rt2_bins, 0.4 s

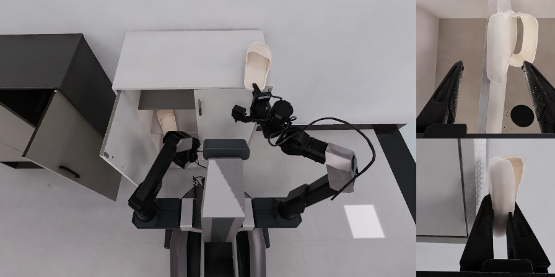R 333 -119 507, 98 20 -2, 1 1 100, 10. L 394 235 10, 76 59 -27, 26 11 96, 59. Camera -166 48 1080, 46 0 -89, -1 -100 0

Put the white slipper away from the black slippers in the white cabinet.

0 128 128 128 128 128 128 255 121 122 131 127 127 128 110
